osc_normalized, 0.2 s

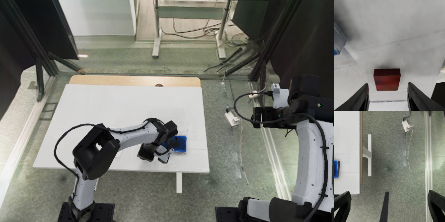R 274 -349 305, 45 1 -90, 1 -100 -1, 98. L 254 99 29, 9 31 -95, -97 26 0, 49. Camera -109 -2 903, 57 1 -82, 3 -100 1

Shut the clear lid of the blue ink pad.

[0.000, 0.000, 0.000, 0.000, 0.000, 0.000, -1.00, 0.076, -0.111, 0.118, -0.167, 0.031, 0.039, -0.03]
